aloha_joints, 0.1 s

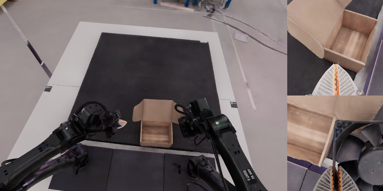R joints 24 52 53 -73 -5 1, 163 -207 200, 25 19 -95, 34 -93 -10, 7. L joints -40 38 32 -29 18 13, 160 78 215, 37 -75 -55, -90 -44 0, 0. Camera -99 -18 885, 53 2 -85, 8 -100 3
[-0.699, 0.662, 0.564, -0.511, 0.316, 0.226, 0.00, 0.427, 0.915, 0.924, -1.276, -0.088, 0.017, 0.07]

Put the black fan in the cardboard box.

[-0.699, 0.662, 0.564, -0.511, 0.316, 0.226, 0.00, 0.785, 0.897, 0.941, -1.068, 0.015, 0.637, 0.00]
